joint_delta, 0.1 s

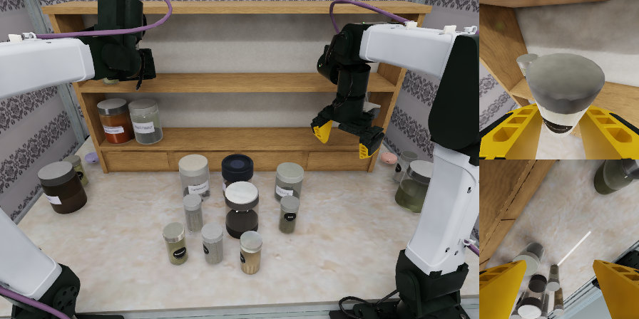R joints 12 99 95 -83 7 63, 319 -257 187, 7 -12 -99, -77 -64 2, 93. L joints -18 82 78 -16 -34 -12, 438 237 347, 92 25 -30, 26 -97 -2, 43. Camera -229 12 530, 82 -3 -57, -4 -100 0

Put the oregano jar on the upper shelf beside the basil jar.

L522537506559526509457
